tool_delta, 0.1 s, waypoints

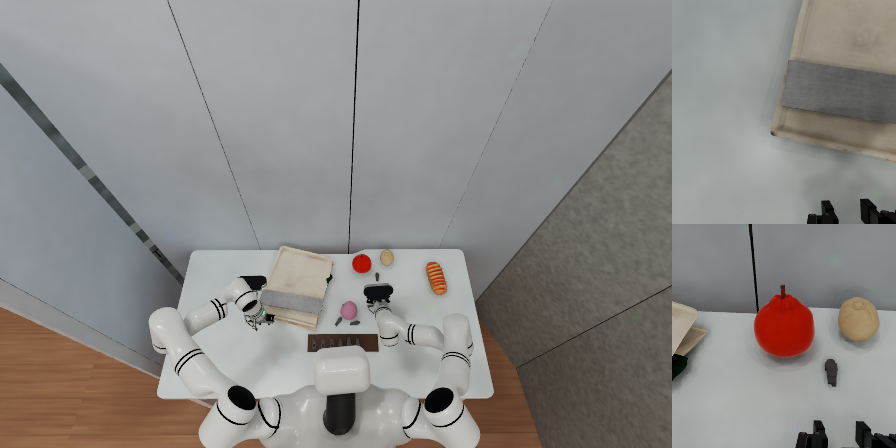R 146 1339 549, -1 74 67, 100 0 2, 31. L -268 1272 418, 0 99 11, 100 0 0, 28. Camera 1403, -1 84 55, 100 1 0

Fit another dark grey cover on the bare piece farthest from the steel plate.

R502503505500499500501 L500501500500500500500
